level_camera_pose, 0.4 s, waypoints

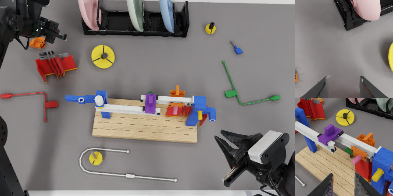R 196 581 173, -61 40 69, 78 13 62, 20. L -263 675 537, 22 80 56, 92 2 -39, 27. Camera 853, 4 91 42, 100 -4 0
R549645293439540569578513562020 L434669384522580556592502461027

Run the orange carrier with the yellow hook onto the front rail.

R549645293438539568576512564019 L406690392510591541597501475026
